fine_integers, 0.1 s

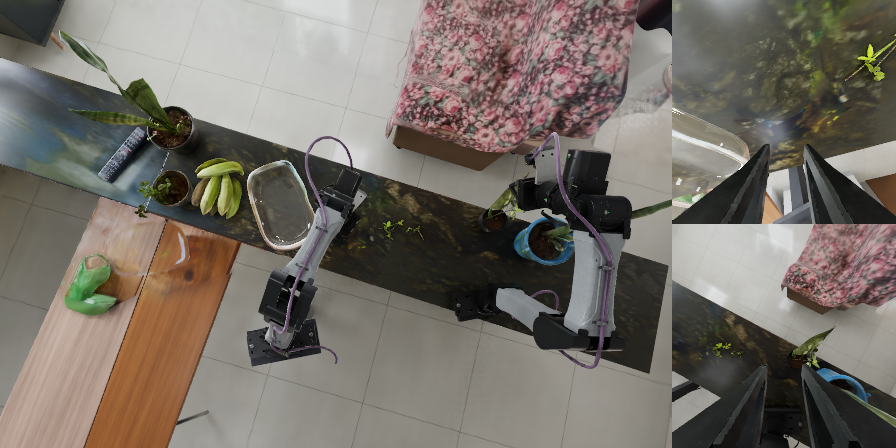R 277 -353 304, 44 3 -90, -1 -100 -4, 34. L 306 77 96, -2 -7 -100, -72 -69 7, 33. Camera 145 124 1134, 15 -3 -99, -19 -98 0
27697,-35327,30431,-30285,238,-6999,3406,30614,7686,9588,28238,-11936,138,3343

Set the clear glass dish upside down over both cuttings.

27701,-35326,30431,-30282,229,-7020,3430,32056,11088,10702,28603,-9329,810,3238
